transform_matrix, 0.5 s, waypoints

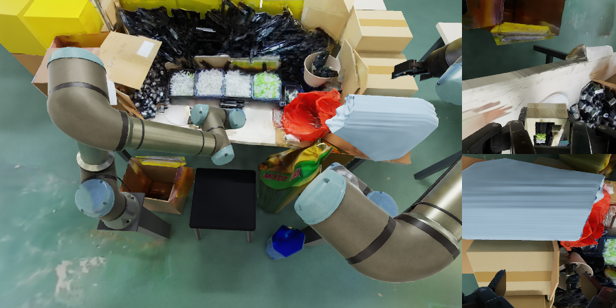R 378 -529 424, 48 3 -88, -1 100 3, 88. L 406 209 63, 33 67 -67, -5 72 69, 45. Camera -189 0 972, 44 3 -90, 5 -100 -1
right matrix: -0.879 -0.008 0.476 0.378 0.005 1.000 0.027 -0.529 -0.476 0.026 -0.879 0.424; gripper: 0.088
left matrix: -0.941 -0.053 0.335 0.406 0.197 0.718 0.667 0.209 -0.276 0.694 -0.665 0.063; gripper: 0.045

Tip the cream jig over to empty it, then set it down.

left matrix: -0.923 0.035 0.384 0.404 0.303 0.680 0.667 0.220 -0.238 0.732 -0.638 0.065; gripper: 0.006
